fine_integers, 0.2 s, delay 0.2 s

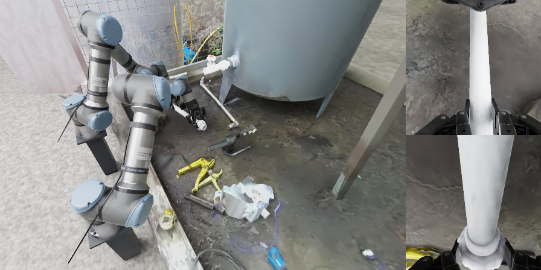R 621 72 70, 15 -56 -81, 97 26 0, 63. L 549 326 61, 12 -45 -88, -96 -27 0, 32. Camera 188 -794 958, 32 63 -71, 89 -46 0
62104,7177,6970,15818,20625,-5081,6259,54883,32645,6055,22247,-16905,5509,3241

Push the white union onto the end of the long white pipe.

62030,7583,7016,15661,20391,-5268,2252,55034,32204,6165,22241,-16923,5528,3
